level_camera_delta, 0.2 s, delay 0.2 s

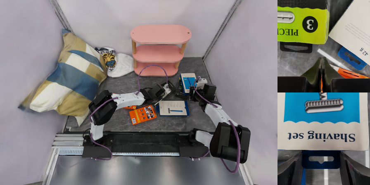R 370 773 414, 1 65 76, 100 -2 1, 49. L 101 794 382, 43 80 42, 56 13 -82, 0. Camera 855, -2 87 50, 100 3 0

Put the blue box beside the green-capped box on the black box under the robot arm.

R485501512507488503459 L507500506502501502500
